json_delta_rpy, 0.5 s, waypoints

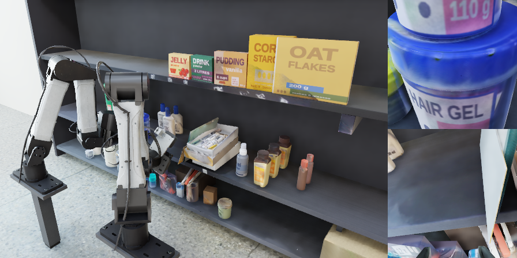R 323 -48 57, 94 19 -29, 9 -94 -32, 27. L 389 201 59, 92 32 -21, 32 -95 -3, 98. Camera -376 -685 565, 74 55 -40, 60 -80 0

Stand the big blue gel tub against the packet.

{"right": {"position": {"x": -35.4, "y": -26.8, "z": 58.0}, "rotation": {"roll": -13.4, "pitch": 0.1, "yaw": -1.2}}, "left": {"position": {"x": 43.7, "y": 10.1, "z": 15.9}, "rotation": {"roll": 0.0, "pitch": -6.2, "yaw": -0.7}}}
